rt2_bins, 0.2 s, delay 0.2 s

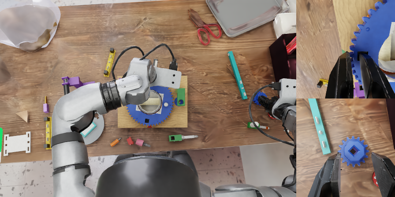R 253 -395 64, 56 -7 -83, -14 -99 -1, 37. L 322 -17 113, 20 -19 -96, -95 19 -24, 12. Camera 106 9 737, 24 -1 -97, -5 -100 0

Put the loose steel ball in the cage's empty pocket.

0 129 128 128 128 128 128 134 128 128 128 128 128 128 255
